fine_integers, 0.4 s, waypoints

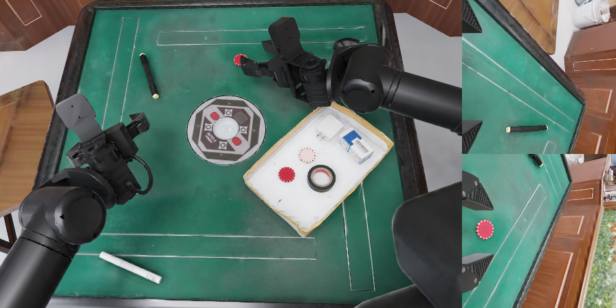R 678 -17 81, 82 26 -51, 32 -95 4, 61. L 544 359 140, 69 16 -71, 23 -97 1, 108. Camera 75 197 848, 43 -9 -90, -31 -95 -6
67769,-1711,8087,-25886,-4644,-14787,6122,54395,35896,13999,-28107,-3307,-11597,10780

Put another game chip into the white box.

72445,-753,5749,-26391,-4173,-13956,6094,54407,35891,14021,-28128,-3286,-11580,10764
